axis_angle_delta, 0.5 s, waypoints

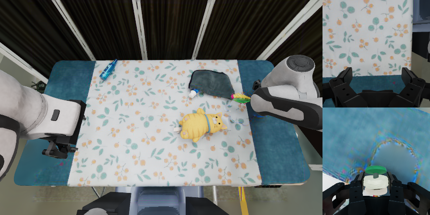R 609 -486 52, 11 -22 -97, -90 -43 0, 37. L 333 249 299, 0 0 -100, -100 1 0, 85. Camera 261 -4 740, 36 2 -93, 6 -100 0

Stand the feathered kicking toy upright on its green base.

right position: -0.2 -0.6 0.2; rotation: 0.80 0.28 -0.54 21.8; gripper: 0.1
